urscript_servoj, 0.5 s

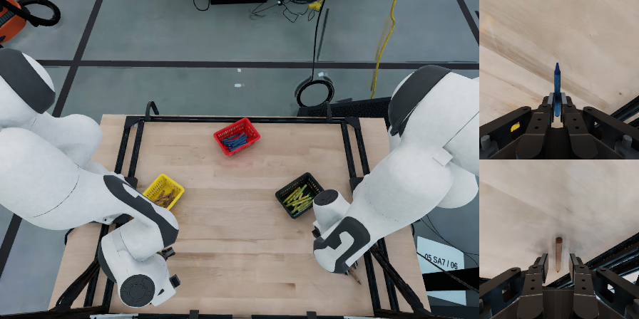R joints 17 16 22 -166 93 148 -41, -226 -351 24, -48 -39 -79, 57 -82 6, 27. L joints -20 3 -26 -161 10 143 -45, -203 274 71, 31 17 -93, -54 84 -3, 7. Camera -312 4 1016, 44 1 -90, 1 -100 -1
servoj([0.2927, 0.2728, 0.3868, -2.9049, 1.6194, 2.5774, -0.7135]) # right
rq_move(173) # right
servoj([-0.3461, 0.0550, -0.4523, -2.8051, 0.1673, 2.4911, -0.7900]) # left
rq_move(233) # left

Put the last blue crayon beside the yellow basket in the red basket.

servoj([0.2927, 0.2728, 0.3868, -2.9049, 1.6194, 2.5757, -0.7135]) # right
servoj([-0.2288, -0.1749, -0.3205, -2.9273, 0.0632, 2.4726, -0.6418]) # left
rq_move(255) # left
